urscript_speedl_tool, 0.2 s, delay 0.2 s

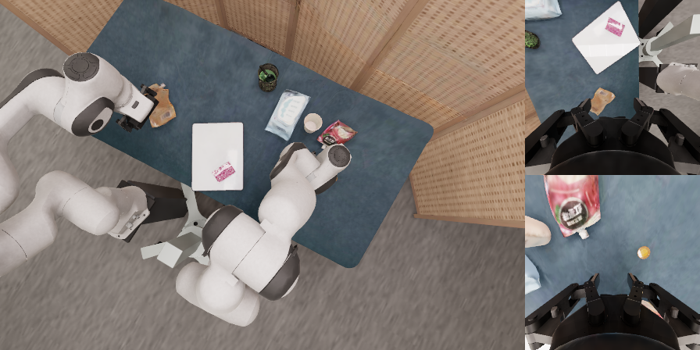R 226 1135 137, 0 100 0, 56 0 -83, 56. L -377 873 283, -1 100 1, -53 0 -85, 85. Camera 1186, 0 99 10, 100 0 0

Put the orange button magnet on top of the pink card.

speedl(in_tool([0.064, 0.100, -0.010, 0.00, 0.00, 0.00]), a=5) # right
rq_move(86) # right
speedl(in_tool([0.000, 0.000, 0.000, 0.00, 0.00, 0.00]), a=5) # left
rq_move(0) # left
